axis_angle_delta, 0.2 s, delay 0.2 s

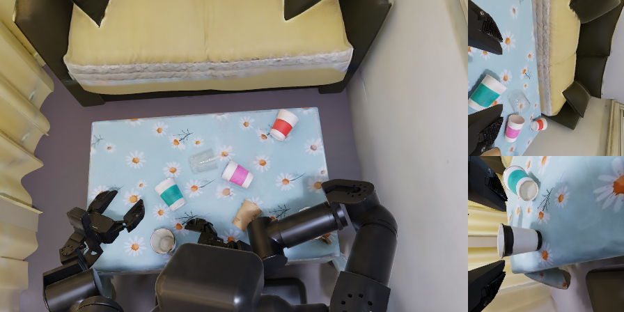R 237 137 90, 28 71 -65, -93 36 -1, 82. L 377 263 174, 79 -47 -39, -41 -88 22, 82. Camera 73 -36 1298, 33 -1 -94, -7 -100 -1

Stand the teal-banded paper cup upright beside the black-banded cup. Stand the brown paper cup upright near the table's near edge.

right position: 1.4 -3.8 4.0; rotation: -0.08 -0.05 1.00 10.5; gripper: 8.2
left position: 0.6 -4.2 -3.9; rotation: -0.77 0.56 0.30 12.2
